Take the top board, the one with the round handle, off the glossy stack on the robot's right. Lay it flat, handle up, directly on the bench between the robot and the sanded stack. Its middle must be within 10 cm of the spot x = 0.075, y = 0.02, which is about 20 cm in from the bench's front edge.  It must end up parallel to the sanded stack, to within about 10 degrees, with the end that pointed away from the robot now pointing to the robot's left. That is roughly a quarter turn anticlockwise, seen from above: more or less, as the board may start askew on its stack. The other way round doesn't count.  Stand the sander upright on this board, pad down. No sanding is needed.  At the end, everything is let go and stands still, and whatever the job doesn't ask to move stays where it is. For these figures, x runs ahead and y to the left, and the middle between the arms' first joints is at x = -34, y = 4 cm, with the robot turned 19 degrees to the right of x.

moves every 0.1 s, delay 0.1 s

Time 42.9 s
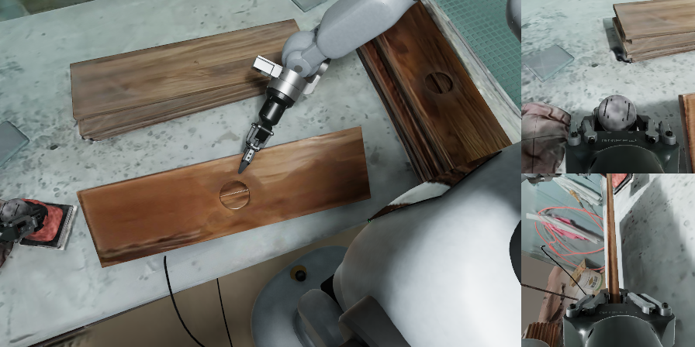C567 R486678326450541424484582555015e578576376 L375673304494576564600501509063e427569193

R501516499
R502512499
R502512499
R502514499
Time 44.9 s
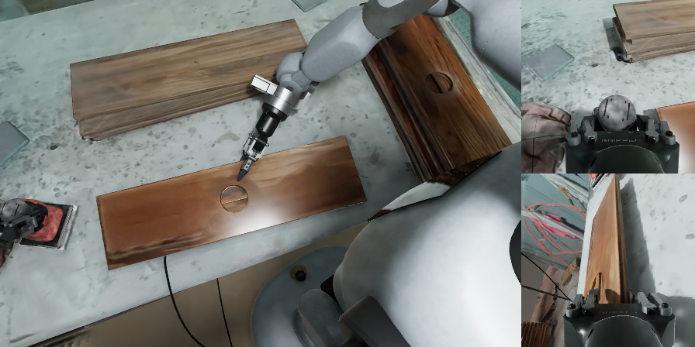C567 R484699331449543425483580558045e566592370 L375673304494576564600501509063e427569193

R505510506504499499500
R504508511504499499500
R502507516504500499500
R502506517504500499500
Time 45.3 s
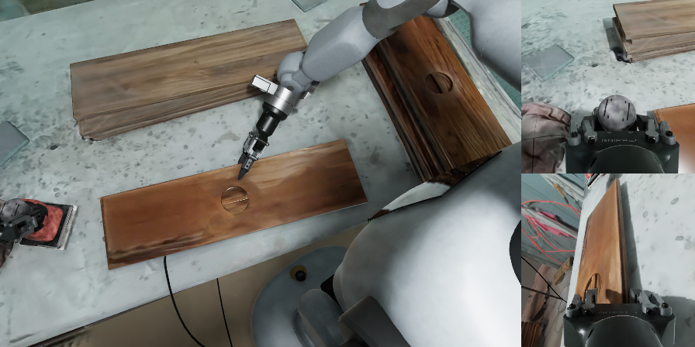C567 R484701334448545427482577561049e566592370 L375673304494576564600501509063e427569193

R502506516504499499500
R503506515503499499500
R506502511503500499521
R510500508502500498521
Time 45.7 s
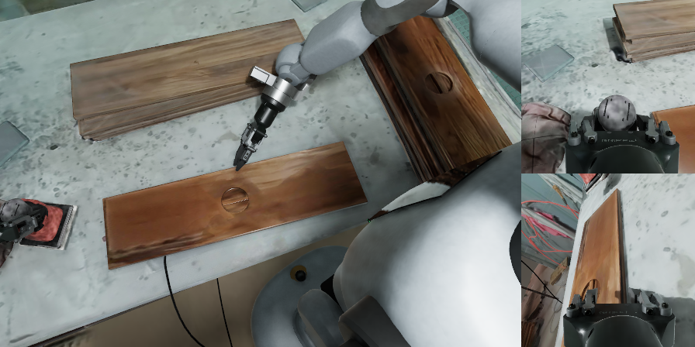C567 R483700340448546429481575563055e567591370 L375673304494576564600501509063e427569193

R512496506502500498515
R513496505502500498500
R513496505
R513496504502499498532
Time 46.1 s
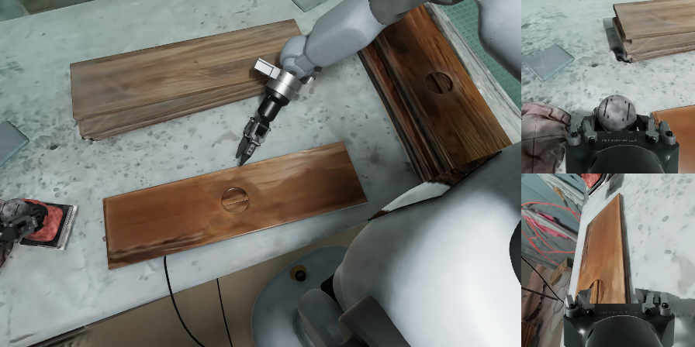C567 R485695341447546429481575563070e569586372 L375673304494576564600501509063e427569193

R512496502502499498532
R512495502502500498522
R512496501501500497506
R512495502
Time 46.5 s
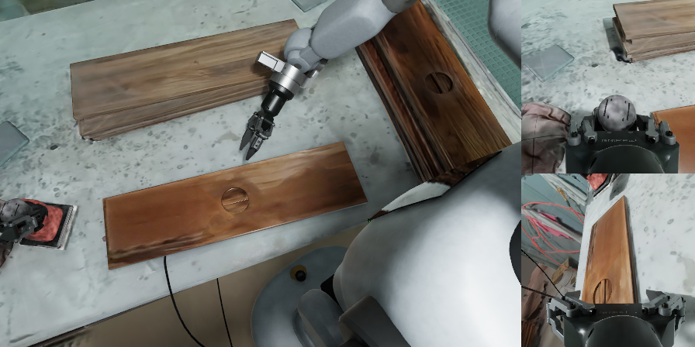C567 R487690342448546429480575563101e571581374 L375673304494576564600501509063e427569193

R512495501
R513495502
R513496501
R511501502502500498500
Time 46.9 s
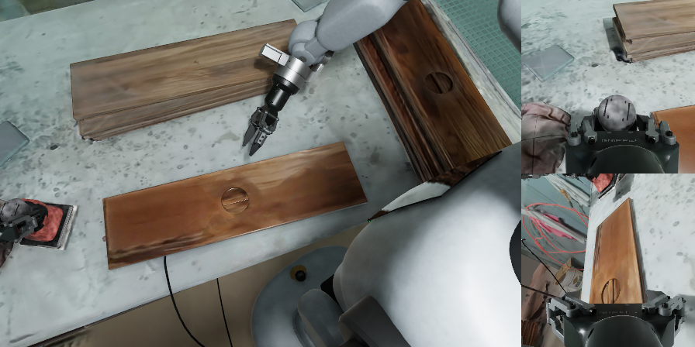C567 R490684341448546428481575563101e574576375 L375673304494576564600501509063e427569193

R508506502
R507509502502500498500
R506509502502500498500
R506509502502500498500
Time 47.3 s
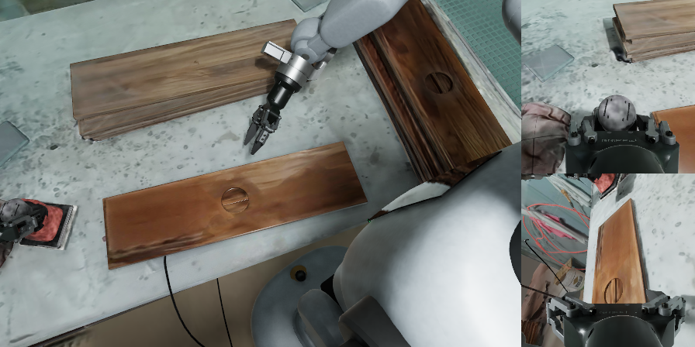C567 R490683341448546428481575563101e575574375 L375673304494576564600501509063e427569193

R506509502502500498500
R506509502
R506509503
R506509503
R506509503
R506509503
R506509503
R504506502
R503504501
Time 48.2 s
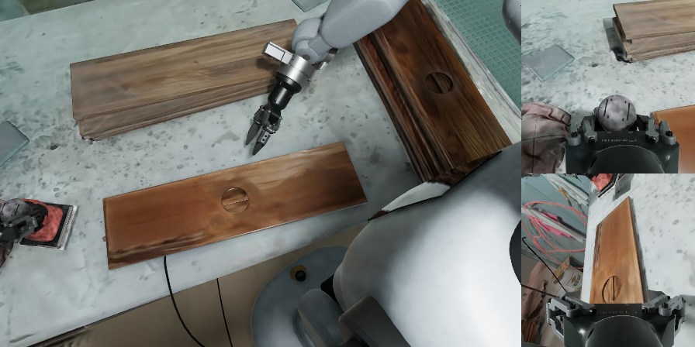C567 R491684342448548429481574564101e575574375 L375673304494576564600501509063e427569193

R502503500
R502503500
R502503500
R502502500
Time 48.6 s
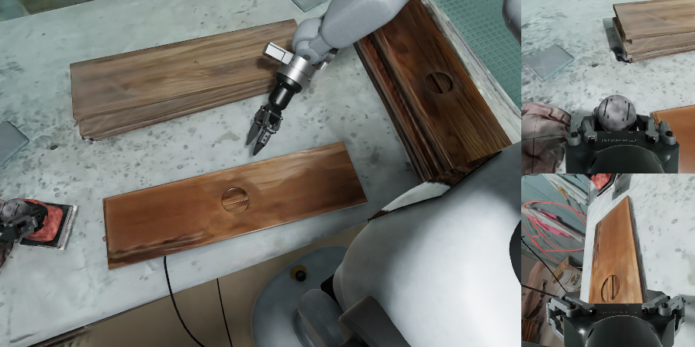C567 R491685342448548429482574564101e575574375 L375673304494576564600501509063e427569193

hold
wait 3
L508502501500502500490e501501498
L529508503499505499490e502502495
L556513507499508499490e505503490
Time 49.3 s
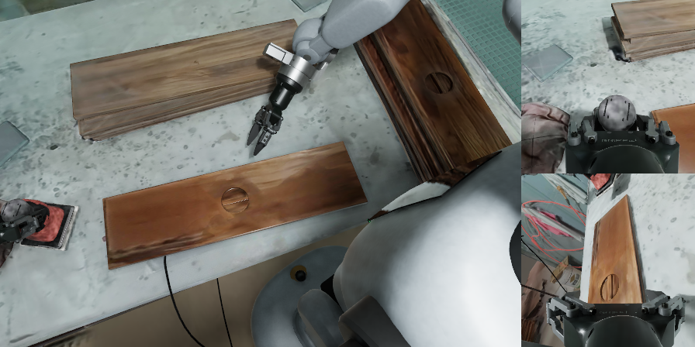C567 R492685342448548429482574564101e575574375 L377674304495577564600501507063e427569192

L580515510499511498490e506505487
L595513510499514498490e507506486
L598506510500514499490e508505486
L590498510502513499490e507505487
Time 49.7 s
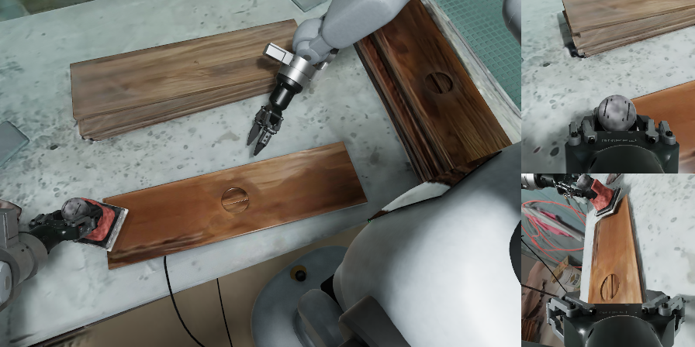C567 R492685342448548429482574564101e575574375 L412680307506578562599501490063e430571187

L575493508503511499490e506504489
L548494504502507500490e504502493
L520497502e502501497
L504499500
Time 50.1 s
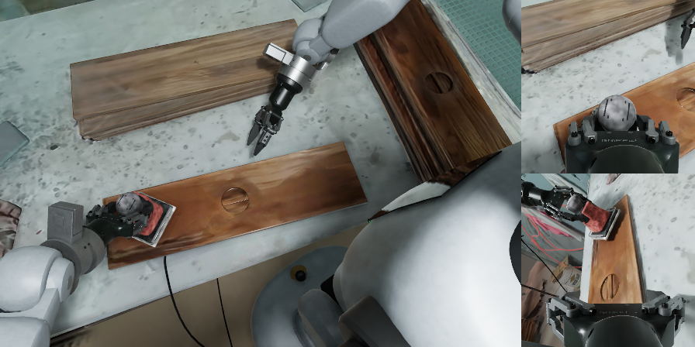C567 R492685342448548429482574564101e575574375 L432678309513576563598500479063e432572184

hold
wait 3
L501502500
L502504500
L501506501
